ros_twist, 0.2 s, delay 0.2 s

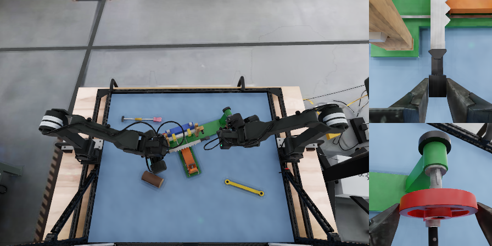R 120 -210 107, 71 8 -71, 33 -92 23, 72. L -6 127 65, 15 -37 -92, -94 -34 -1, 16. Camera -301 10 1031, 42 1 -91, 0 -100 -1

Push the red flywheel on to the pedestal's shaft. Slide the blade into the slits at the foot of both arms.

right_twist: {linear: {x: 0.018, y: 0.006, z: 0.000}, angular: {x: 0.02, y: 0.00, z: 0.00}}
right_gripper: {position: 0.030}
left_twist: {linear: {x: 0.022, y: 0.008, z: 0.003}, angular: {x: 0.00, y: 0.00, z: 0.00}}
left_gripper: {position: 0.000}
